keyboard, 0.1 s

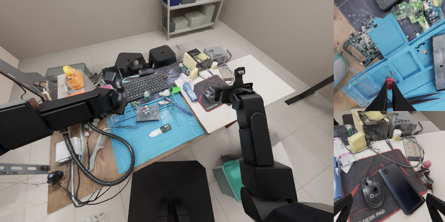R 283 407 347, 6 54 84, 99 -16 3, 99. L -238 524 279, 2 100 8, 99 0 -16, 6. Base. Camera 565, 0 87 48, 100 0 0

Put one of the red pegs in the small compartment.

L> a2 f3 s1 x3
